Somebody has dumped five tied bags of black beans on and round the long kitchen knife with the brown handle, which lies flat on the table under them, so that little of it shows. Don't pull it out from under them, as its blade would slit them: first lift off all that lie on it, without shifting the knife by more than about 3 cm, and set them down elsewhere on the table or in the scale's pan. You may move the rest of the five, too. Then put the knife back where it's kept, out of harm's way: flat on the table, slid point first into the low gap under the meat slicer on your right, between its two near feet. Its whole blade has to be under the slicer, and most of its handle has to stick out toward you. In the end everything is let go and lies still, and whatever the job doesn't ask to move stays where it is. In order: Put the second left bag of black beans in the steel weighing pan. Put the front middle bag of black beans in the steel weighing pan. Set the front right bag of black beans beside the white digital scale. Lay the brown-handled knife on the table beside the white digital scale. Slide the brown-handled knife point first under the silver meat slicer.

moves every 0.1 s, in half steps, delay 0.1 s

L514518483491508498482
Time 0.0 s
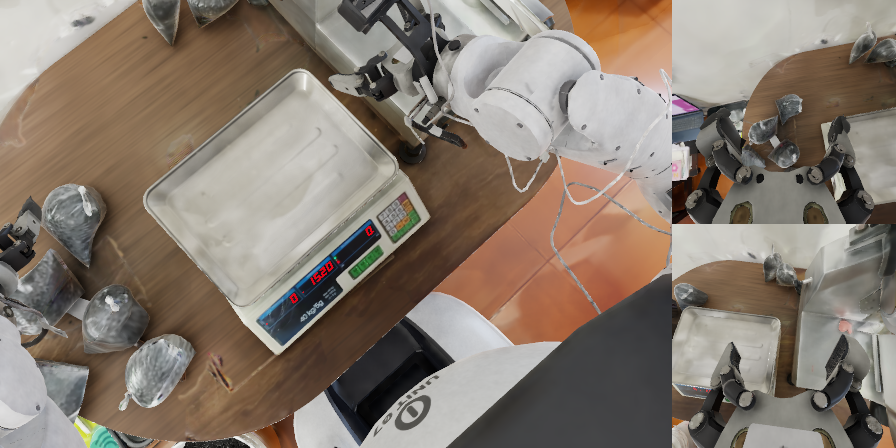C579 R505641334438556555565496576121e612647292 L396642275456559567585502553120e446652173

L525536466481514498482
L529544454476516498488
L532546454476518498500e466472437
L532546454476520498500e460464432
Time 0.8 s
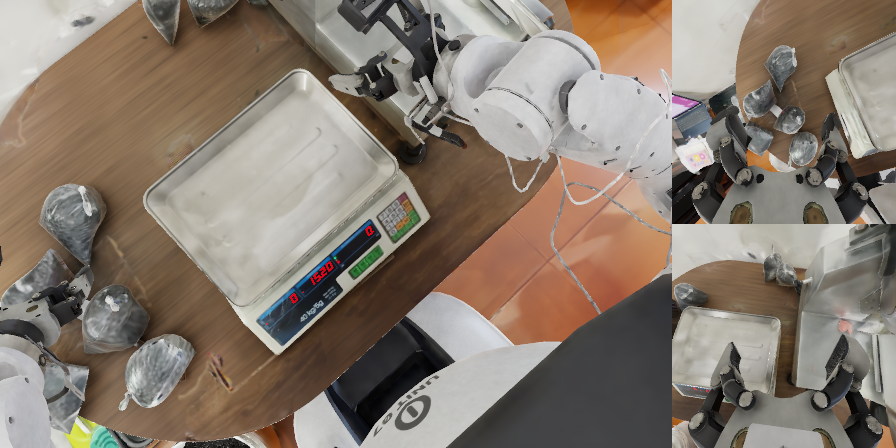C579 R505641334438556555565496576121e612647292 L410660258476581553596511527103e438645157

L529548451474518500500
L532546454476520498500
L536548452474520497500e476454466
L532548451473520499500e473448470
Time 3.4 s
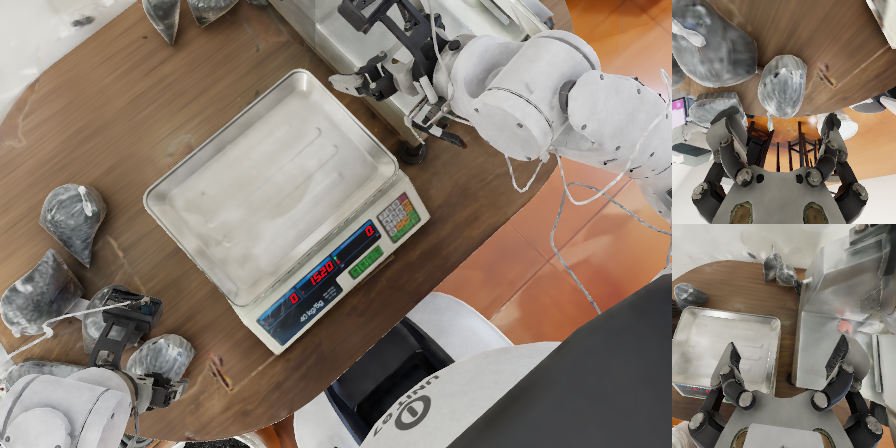C579 R505641334438556555565496576121e612647292 L431690228496600507597505477103e424618147

L498558499498498490500
L500550500e498502509
L501540498e495496509
L497530500
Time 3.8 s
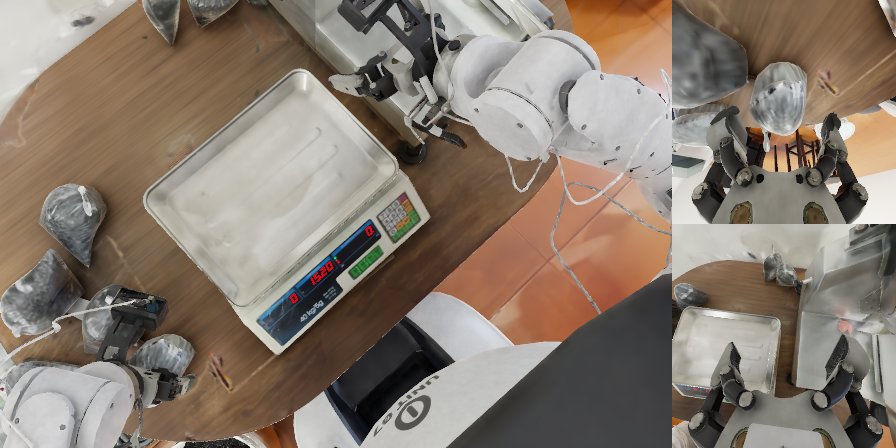C579 R505641334438556555565496576121e612647292 L431700228501600506597501478103e424620148

L497526500
L500522500
L501520498
L501518498e497494507
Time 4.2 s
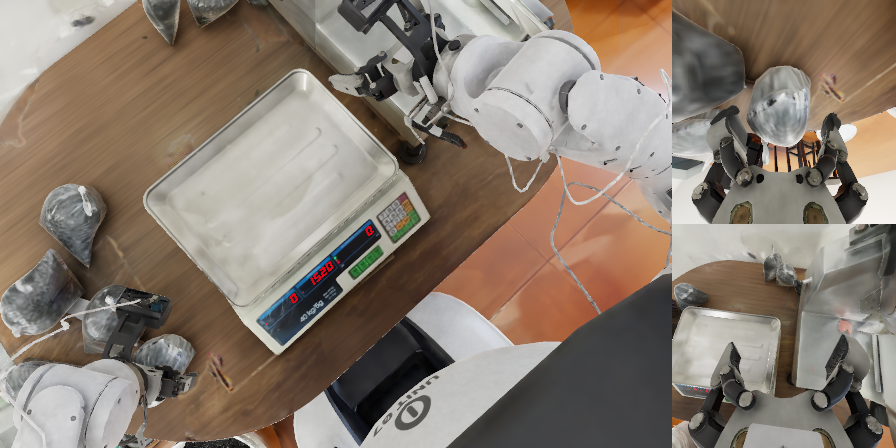C579 R505641334438556555565496576121e612647292 L431704228500600506597501478103e424620149

L501518498e495492509
L498512499
L496508499500500500460
L493506502500500500460
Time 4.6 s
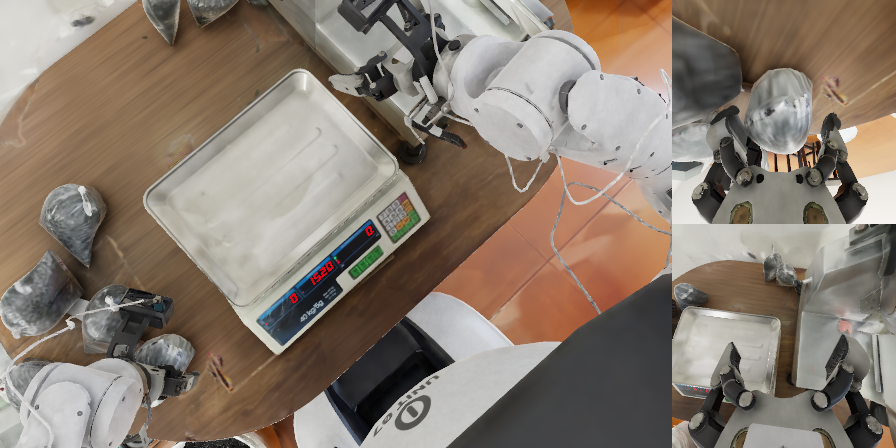C579 R505641334438556555565496576121e612647292 L430706228500600506598502478092e424619150

L497506500498500499460
L498504499498500499460
L498504499500500500460
L498504499500500500460
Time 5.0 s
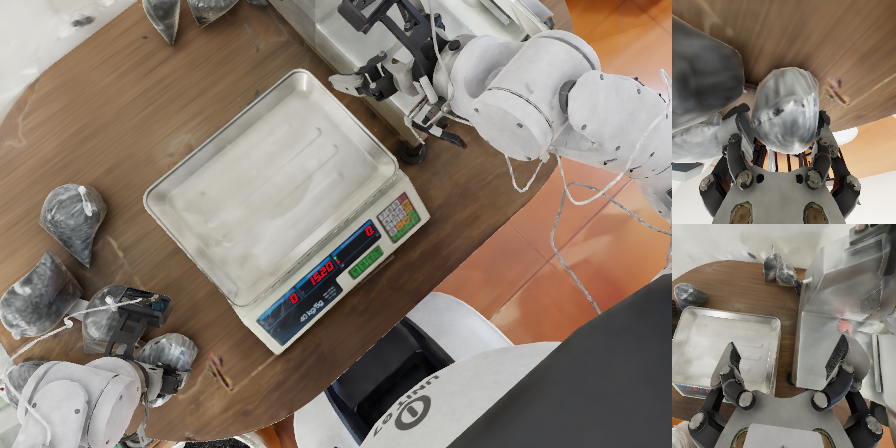C579 R505641334438556555565496576121e612647292 L430706228500600506597501478080e424619150

L500504497500500500460
L500504497
L500504497
L500504497
L500476500
L502450501
L506418525
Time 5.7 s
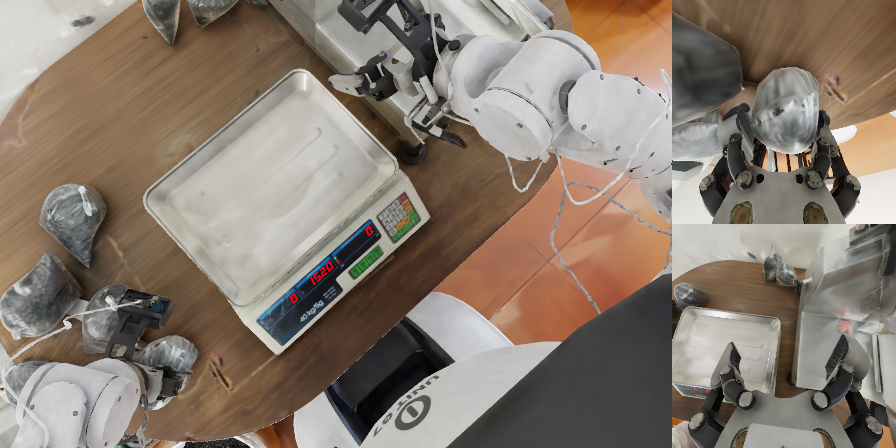C579 R505641334438556555565496576121e612647292 L430703227501600505597500478080e423618151

L511404544
L523406567
L527412578e482474573
L532420582e483468582
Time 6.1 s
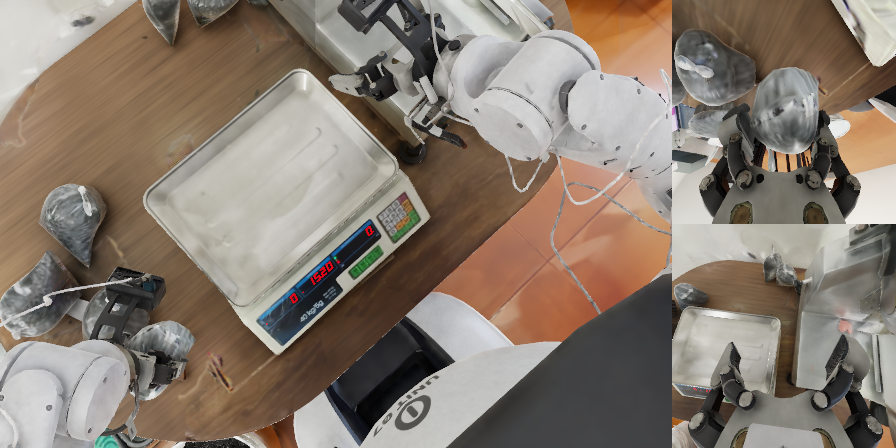C579 R505641334438556555565496576121e612647292 L436686238502600505598499478080e421615158

L520426577
L522442569
L521452563e495450567
L520464562e499458568
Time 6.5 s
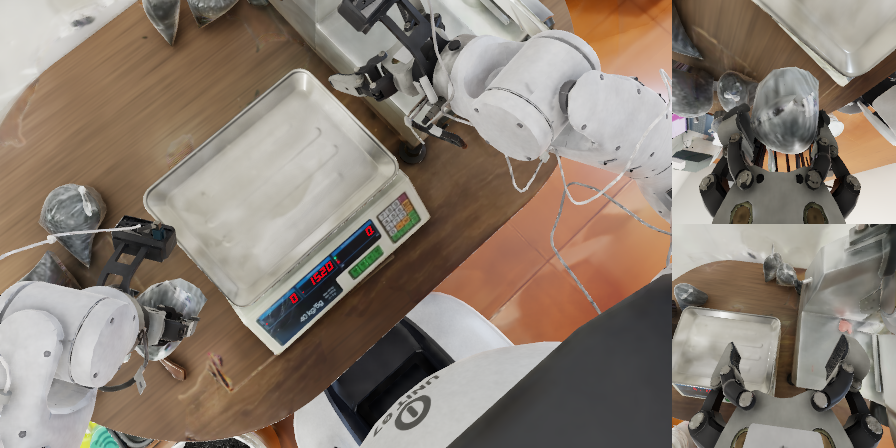C579 R505641334438556555565496576121e612647292 L442674252501600505597500478080e420608175

L519472566502502504490
L523484567
L527490565
L527494565e518470571
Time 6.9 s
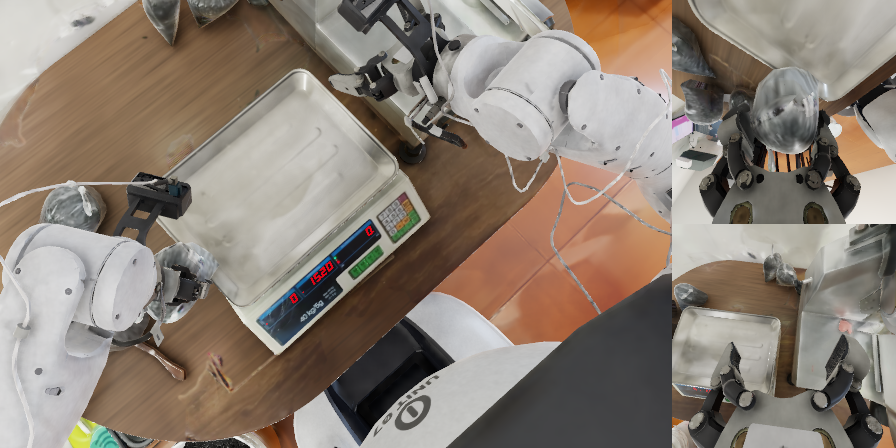C579 R505641334438556555565496576121e612647292 L446671263500600505597501477080e421604186

L524496566e522462569
L517496568
L523500567502498504490
L529504567
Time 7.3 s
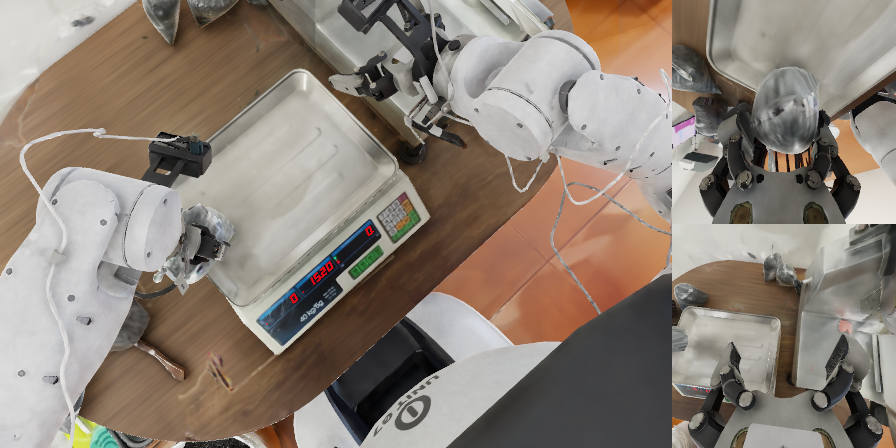C579 R505641334438556555565496576121e612647292 L452672276499600505597502477080e426600199

L527508565e538478564
L513504541e524466540
L503508531
L504518534
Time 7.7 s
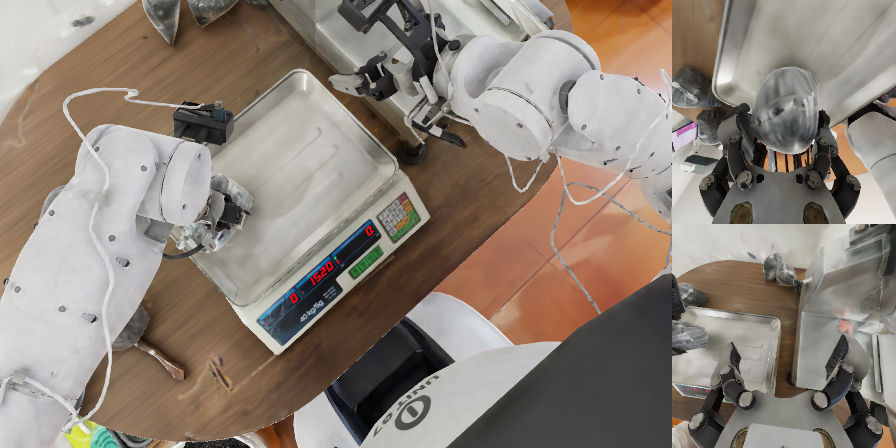C579 R505641334438556555565496576121e612647292 L455674285499600506597502478080e431598209

L514522534
L508512519e518482522
L502514510e512476514
L494514508
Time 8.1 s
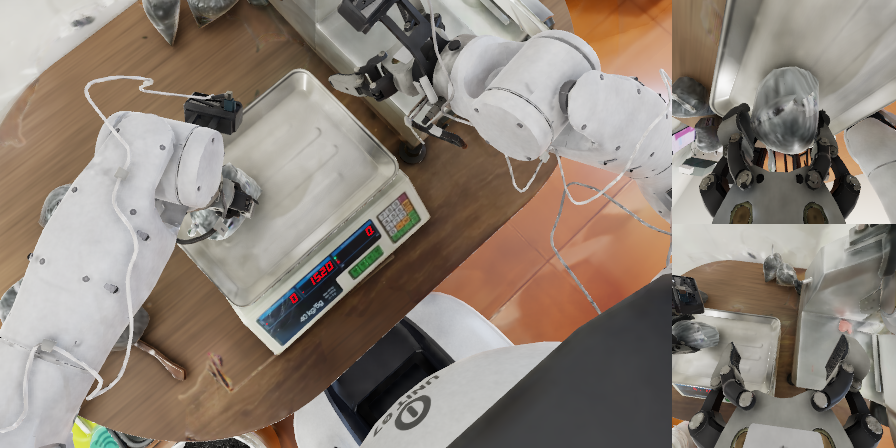C579 R505641334438556555565496576121e612647292 L458678289499600506597502477080e435598213

L497516507
L502514507
L502514507
L501514506e510488510
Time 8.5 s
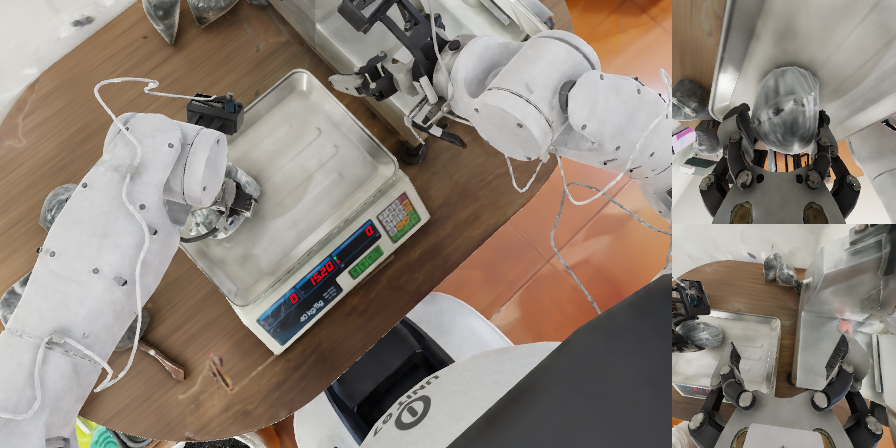C579 R505641334438556555565496576121e612647292 L458681290499600506597502478080e436597214

L501512506e510486510
L496508505
L497508503499500502524
L497506500499500502524
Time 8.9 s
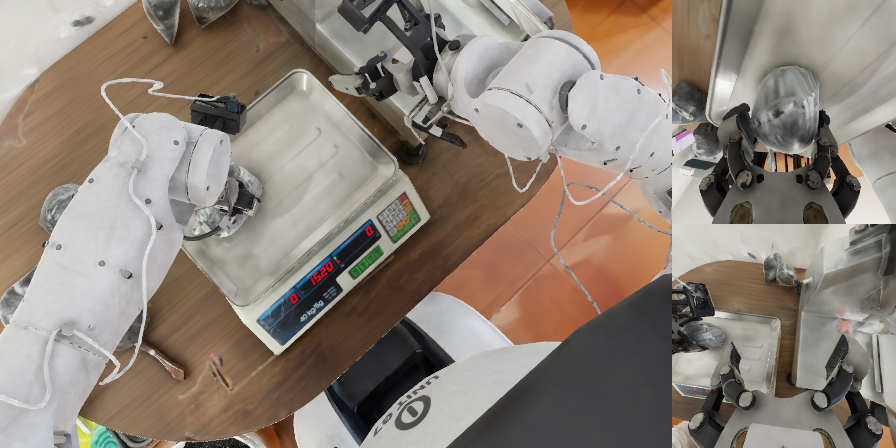C579 R505641334438556555565496576121e612647292 L458683291499600506597502477082e437596215

L497506500500500500521
L500502500500500500505
hold
hold
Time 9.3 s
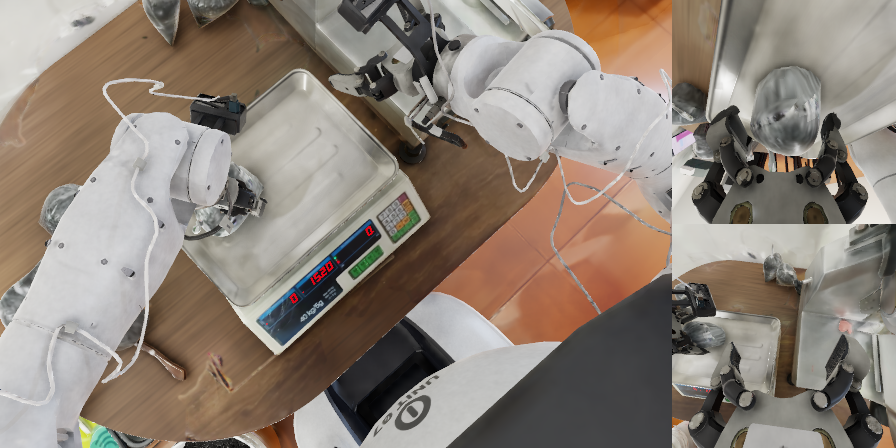C579 R505641334438556555565496576121e612647292 L458683290499600505597502477103e436594215

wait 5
L498474499
L498446496
L478422492
L460416486500502500500
L447430480500502500509
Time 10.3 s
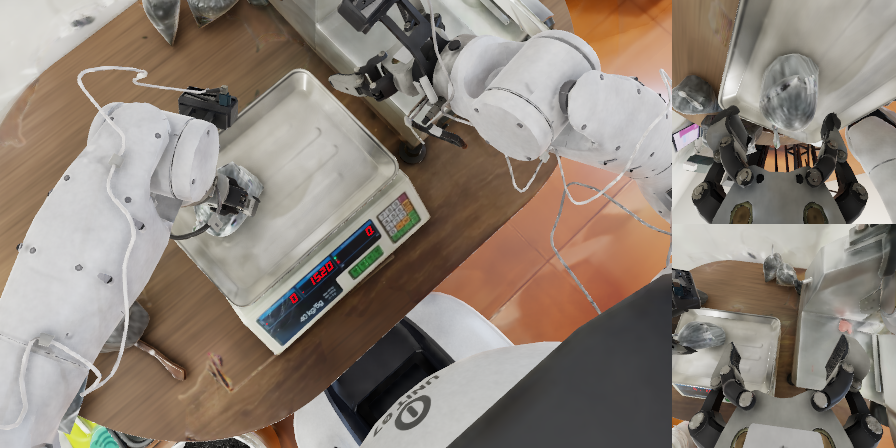C579 R505641334438556555565496576121e612647292 L454671288499600505597502477103e434590212

L445446479501504498509e482452465
L442466474500504500506e483458466
L433476475
L436490472499502502500
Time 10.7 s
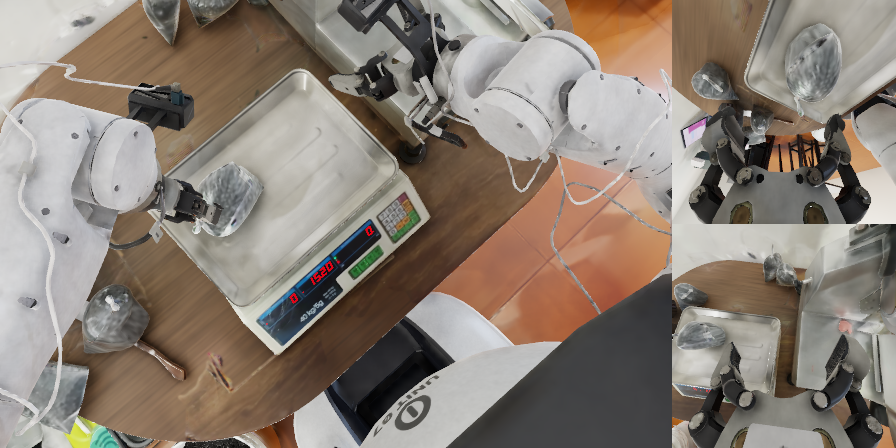C579 R505641334438556555565496576121e612647292 L441663283499600505597502474111e430583205

L436498472
L437508473498502499500
L437514473e489490478
L437524473498502499500e492492481
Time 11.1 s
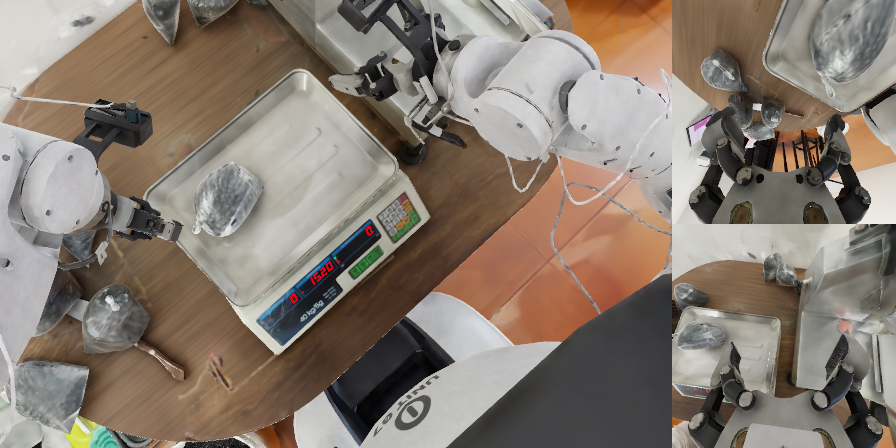C579 R505641334438556555565496576121e612647292 L430664278500600504596501472111e427583200

L434522473
L437526473499500502500
L440528472498502499500
L440530472
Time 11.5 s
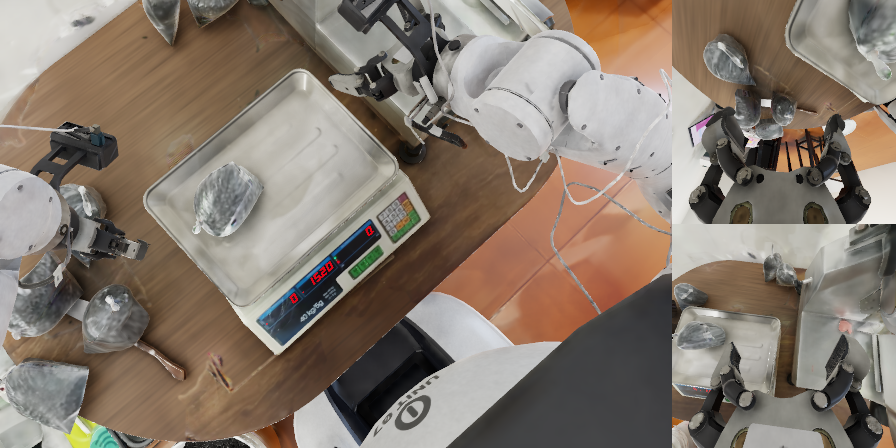C579 R505641334438556555565496576121e612647292 L418669273500600502595501470111e426584197

L439528474500500500500
L442528474497502500500
L442528474
L440530472
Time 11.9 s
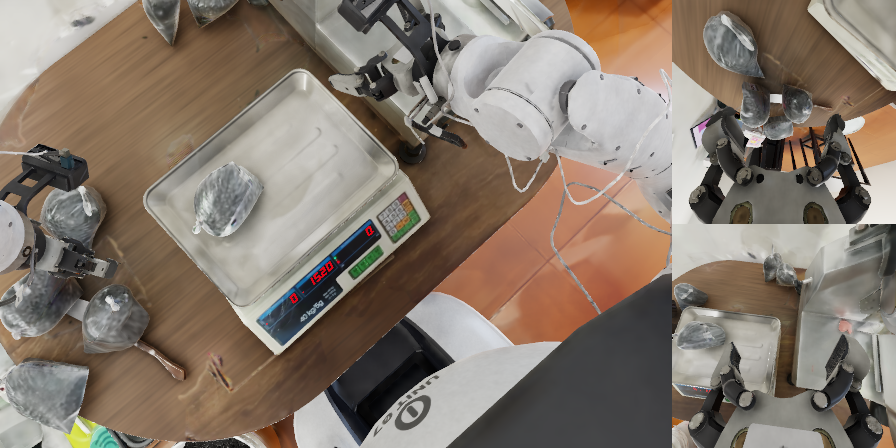C579 R505641334438556555565496576121e612647292 L406675268500600501595501468111e424587195

L440530472498500499500
L440530472
L440528472500502500500
L465518482
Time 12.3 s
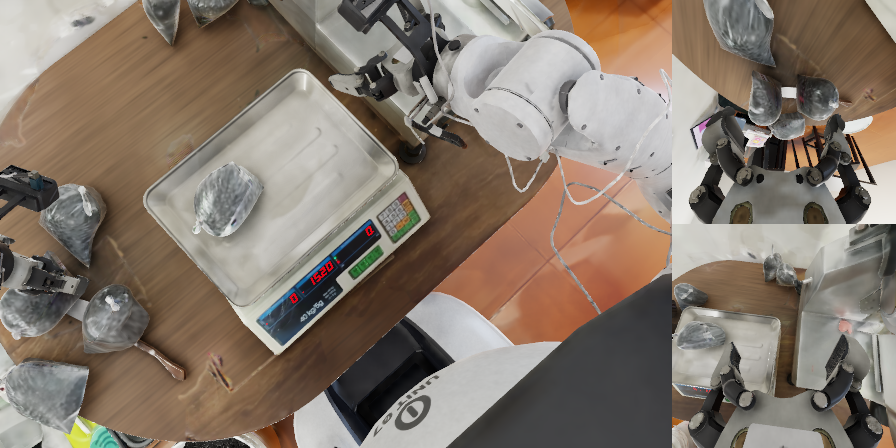C579 R505641334438556555565496576121e612647292 L394680263500600501594500466111e424591195

L468516485
L467516487498502499500
L463518483
L479512491
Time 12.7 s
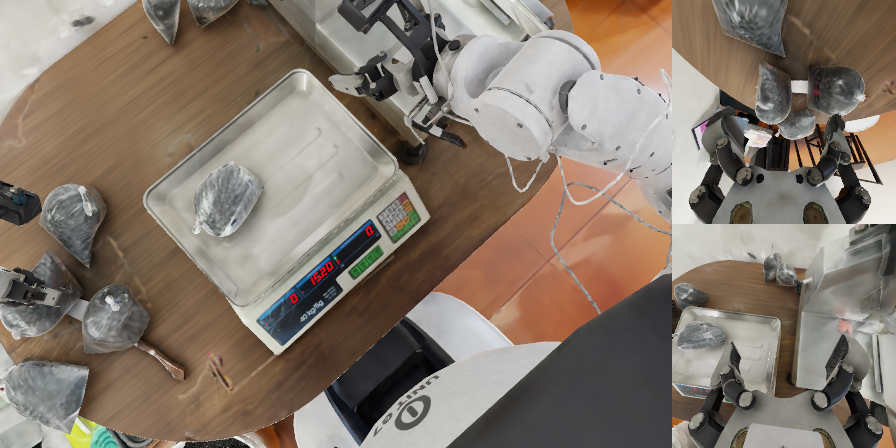C579 R505641334438556555565496576121e612647292 L387684259500600500594499466111e424594195

L483508492
L484508495
L482510493
L487508494
